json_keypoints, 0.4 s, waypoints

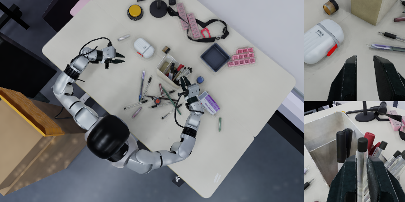R 406 -53 134, 50 85 -17, 84 -52 -14, 9. L 299 226 133, 55 -66 -51, -77 -64 1, 16. Camera 138 -98 1328, 8 8 -99, 63 -77 -1
{"right": {"points": [346.8, -155.7, 154.2, 394.3, -46.1, 136.3, 418.4, -60.9, 132.3]}, "left": {"points": [233.6, 305.4, 194.4, 285.5, 214.2, 133.4, 313.3, 237.4, 133.1]}}

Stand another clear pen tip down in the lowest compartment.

{"right": {"points": [345.8, -153.7, 152.3, 395.9, -46.1, 132.3, 412.8, -56.3, 129.6]}, "left": {"points": [233.7, 305.5, 194.4, 285.8, 214.5, 133.4, 313.4, 237.5, 133.2]}}
